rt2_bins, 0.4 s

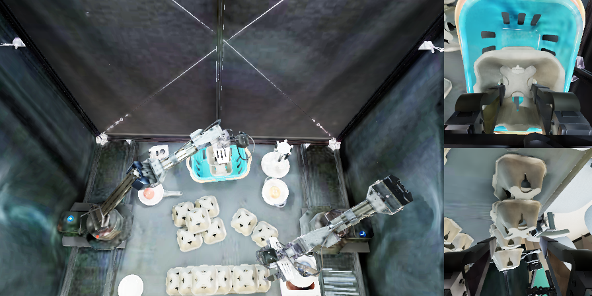R -169 -175 135, -35 60 -72, -93 -31 19, 60. L 276 -9 167, 2 -5 -100, 99 17 2, 35. Camera -223 -3 1254, 44 -1 -90, 2 -100 2

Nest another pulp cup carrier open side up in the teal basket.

0 128 128 128 128 128 128 0 128 128 128 128 128 128 1
